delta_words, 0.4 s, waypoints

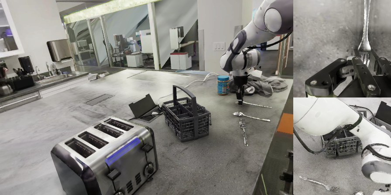R 500 487 1008, 5 100 -4, -56 -1 -83, 21. Camera 504, -5 36 93, 99 13 0

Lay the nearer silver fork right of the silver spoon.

R left 1 up 1 near 1 tipleft 1 open 19
